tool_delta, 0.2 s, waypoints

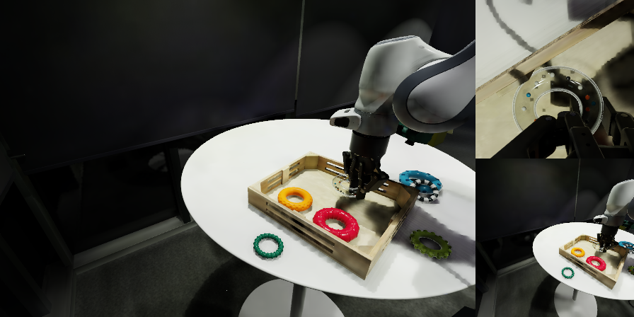R 289 366 476, 1 100 -1, 17 -1 -99, 27. Camera 396, -2 48 88, 100 4 0

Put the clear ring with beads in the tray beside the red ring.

R500501510502499500473
